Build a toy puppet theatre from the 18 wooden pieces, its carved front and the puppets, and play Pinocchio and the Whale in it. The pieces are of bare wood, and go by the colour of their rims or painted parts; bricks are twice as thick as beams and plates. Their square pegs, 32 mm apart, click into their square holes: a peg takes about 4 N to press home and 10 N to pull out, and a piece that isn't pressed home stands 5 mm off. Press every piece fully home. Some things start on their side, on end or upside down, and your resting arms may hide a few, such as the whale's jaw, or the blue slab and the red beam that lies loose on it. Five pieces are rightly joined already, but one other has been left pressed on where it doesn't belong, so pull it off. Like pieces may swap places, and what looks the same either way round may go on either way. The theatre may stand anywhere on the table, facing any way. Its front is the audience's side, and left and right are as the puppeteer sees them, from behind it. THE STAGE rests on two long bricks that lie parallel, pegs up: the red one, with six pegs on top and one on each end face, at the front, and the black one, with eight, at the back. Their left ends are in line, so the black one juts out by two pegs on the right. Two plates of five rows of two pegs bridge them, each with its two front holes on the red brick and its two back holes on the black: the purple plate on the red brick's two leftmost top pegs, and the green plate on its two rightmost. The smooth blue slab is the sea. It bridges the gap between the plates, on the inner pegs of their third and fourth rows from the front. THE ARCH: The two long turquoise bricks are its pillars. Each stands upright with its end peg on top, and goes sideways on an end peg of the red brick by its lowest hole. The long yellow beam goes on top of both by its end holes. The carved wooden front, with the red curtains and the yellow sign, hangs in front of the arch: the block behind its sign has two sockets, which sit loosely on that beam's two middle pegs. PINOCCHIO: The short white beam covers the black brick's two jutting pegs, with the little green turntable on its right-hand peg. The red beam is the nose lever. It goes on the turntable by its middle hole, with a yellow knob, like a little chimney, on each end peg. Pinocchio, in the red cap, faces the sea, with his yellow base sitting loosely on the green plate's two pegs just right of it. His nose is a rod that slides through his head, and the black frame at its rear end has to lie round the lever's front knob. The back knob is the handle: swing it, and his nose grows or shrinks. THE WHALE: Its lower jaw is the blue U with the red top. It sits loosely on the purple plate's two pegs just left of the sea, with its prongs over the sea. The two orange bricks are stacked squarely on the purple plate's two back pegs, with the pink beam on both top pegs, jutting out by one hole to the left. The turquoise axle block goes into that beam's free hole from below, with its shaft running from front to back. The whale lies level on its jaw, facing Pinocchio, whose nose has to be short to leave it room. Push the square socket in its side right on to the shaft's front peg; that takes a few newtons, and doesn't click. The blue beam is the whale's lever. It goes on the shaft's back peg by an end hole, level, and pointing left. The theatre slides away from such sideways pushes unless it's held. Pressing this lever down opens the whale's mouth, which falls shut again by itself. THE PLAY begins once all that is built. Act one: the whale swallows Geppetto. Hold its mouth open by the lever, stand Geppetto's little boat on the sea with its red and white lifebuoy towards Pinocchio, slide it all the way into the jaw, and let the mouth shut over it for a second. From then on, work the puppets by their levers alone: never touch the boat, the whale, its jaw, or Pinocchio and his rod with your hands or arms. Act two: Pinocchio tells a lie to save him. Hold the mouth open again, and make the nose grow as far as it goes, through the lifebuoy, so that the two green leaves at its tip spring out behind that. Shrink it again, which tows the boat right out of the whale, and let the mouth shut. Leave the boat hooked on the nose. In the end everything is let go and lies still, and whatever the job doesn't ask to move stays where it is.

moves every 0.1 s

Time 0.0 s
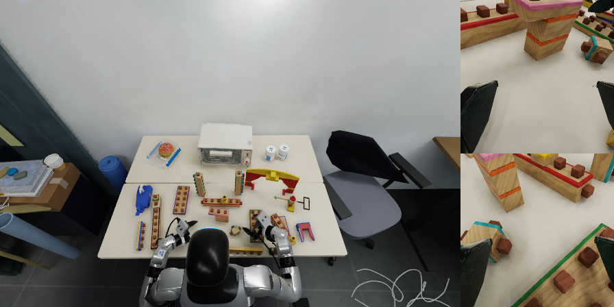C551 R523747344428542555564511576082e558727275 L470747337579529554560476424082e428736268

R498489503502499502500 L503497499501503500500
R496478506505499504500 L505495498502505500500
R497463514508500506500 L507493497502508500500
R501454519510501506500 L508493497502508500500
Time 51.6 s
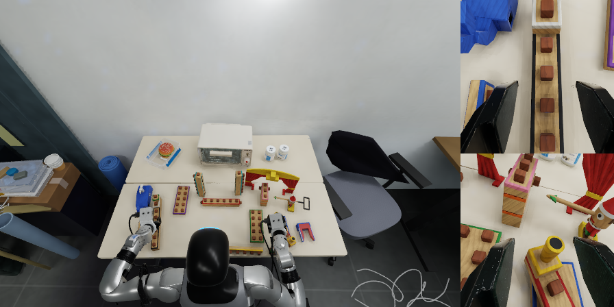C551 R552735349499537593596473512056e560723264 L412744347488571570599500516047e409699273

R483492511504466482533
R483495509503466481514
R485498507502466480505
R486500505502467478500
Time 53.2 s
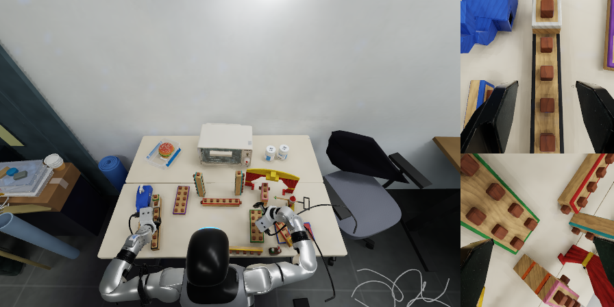C551 R535737349453582533439443554079e567704292 L412744347488571570599500516047e409699273

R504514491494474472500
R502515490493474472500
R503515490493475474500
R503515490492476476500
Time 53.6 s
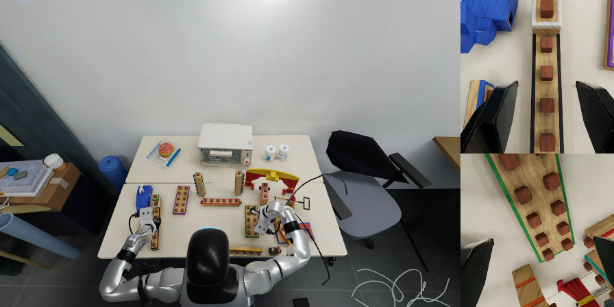C551 R535743345475596514409472531079e564703301 L412744347488571570599500516047e409699273

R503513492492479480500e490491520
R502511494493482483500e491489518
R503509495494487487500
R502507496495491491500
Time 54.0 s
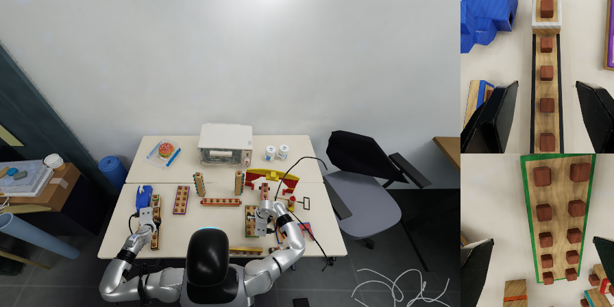C551 R535747343493600502401493510079e560701306 L412744347488571570599500516047e409699273

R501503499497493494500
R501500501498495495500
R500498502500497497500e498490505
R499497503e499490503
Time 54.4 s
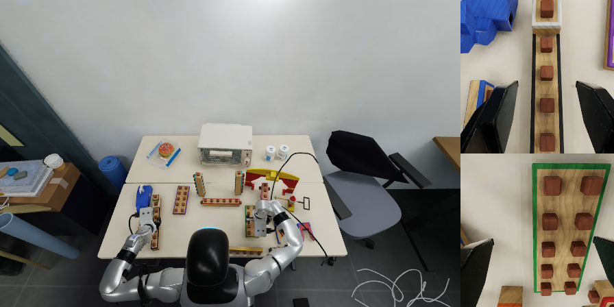C551 R535748342500600499400500502079e559701308 L412744347488571570599500516047e409699273

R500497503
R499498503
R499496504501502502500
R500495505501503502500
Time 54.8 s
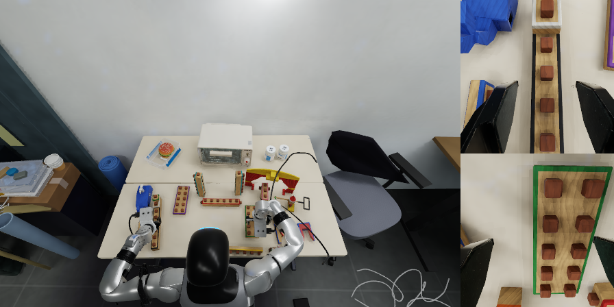C551 R535748342500600499400500502079e559699309 L412744347488571570599500516047e409699273

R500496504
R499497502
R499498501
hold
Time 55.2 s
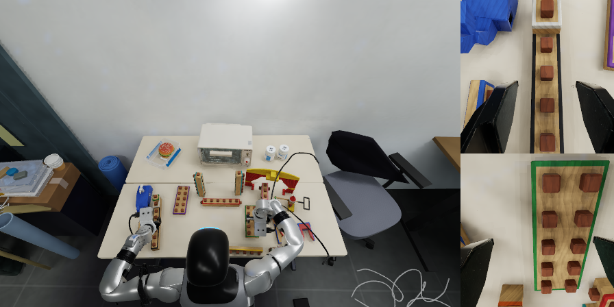C551 R535748342499600499400499503079e559699309 L412744347488571570599500516047e409699273

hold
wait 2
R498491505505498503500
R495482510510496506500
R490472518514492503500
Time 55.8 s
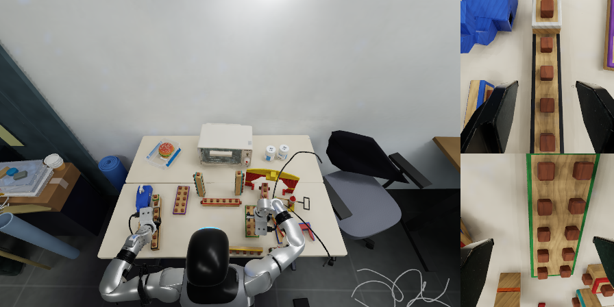C551 R534744345495600506400495502079e559697308 L412744347488571570599500516047e409699273

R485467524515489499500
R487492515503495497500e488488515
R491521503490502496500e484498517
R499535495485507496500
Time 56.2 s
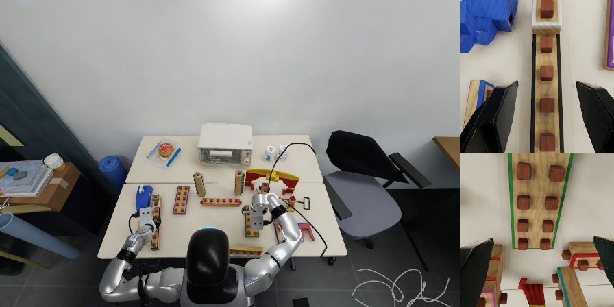C551 R529741350496600509400496496079e556694312 L412744347488571570599500516047e409699273

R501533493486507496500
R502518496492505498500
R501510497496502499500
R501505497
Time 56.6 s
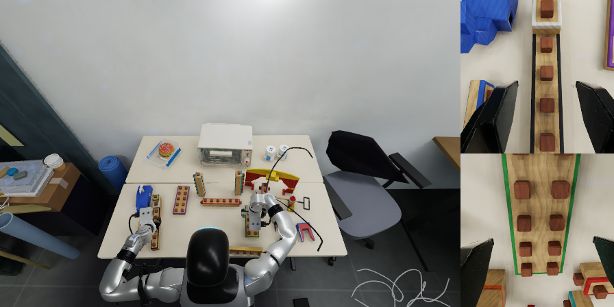C551 R530747349498600501400498502079e553697315 L412744347488571570599500516047e409699273

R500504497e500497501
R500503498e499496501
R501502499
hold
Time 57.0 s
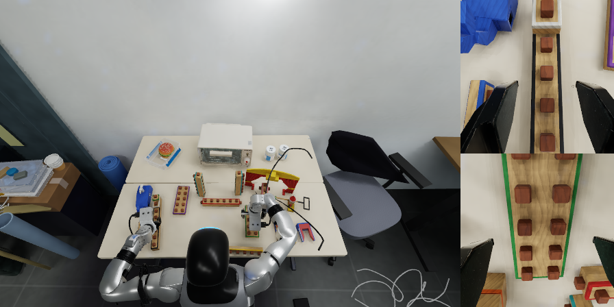C551 R530747348498600500400498502079e553696315 L412744347488571570599500516047e409699273

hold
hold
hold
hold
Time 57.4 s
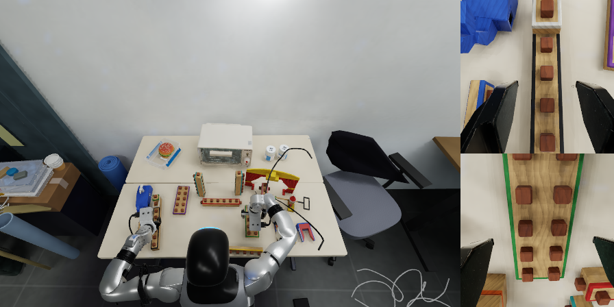C551 R530748348499600500400499502079e553696315 L412744347488571570599500516047e409699273

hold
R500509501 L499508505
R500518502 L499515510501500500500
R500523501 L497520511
